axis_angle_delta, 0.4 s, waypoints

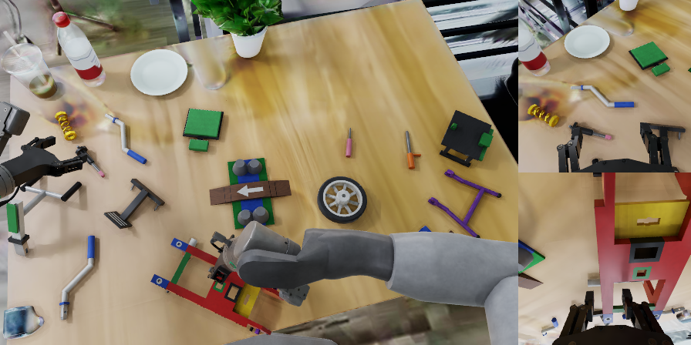R 296 121 87, 11 37 -92, -95 31 1, 35. L 466 440 177, 74 -30 -60, -38 -92 -1, 72. Camera 123 25 878, 43 4 -90, 10 -100 0

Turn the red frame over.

right position: 0.3 0.7 -2.2; rotation: -0.52 -0.67 0.53 0.4; gripper: 3.0
